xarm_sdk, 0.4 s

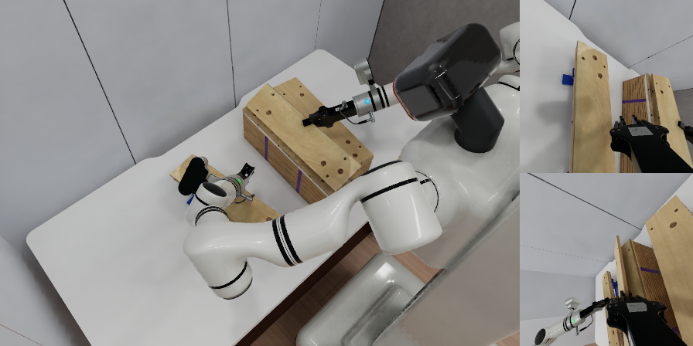R 380 -46 181, 55 74 -38, -3 -44 -90, 8. L 388 168 122, 36 -60 -72, 12 -73 67, 23. Camera -90 553 1032, 42 -38 -82, -67 -74 0
right.set_servo_cartesian([379.7, -46.1, 181.1, -113.1, -12.6, -31.4])
right.set_gripper_position(117)
left.set_servo_cartesian([388.3, 167.9, 121.6, 136.8, -11.1, 19.2])
left.set_gripper_position(330)

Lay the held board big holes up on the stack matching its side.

right.set_servo_cartesian([380.7, -46.0, 171.3, -114.1, -13.0, -31.3])
right.set_gripper_position(307)
left.set_servo_cartesian([388.1, 168.0, 121.5, 136.8, -11.1, 19.0])
left.set_gripper_position(339)
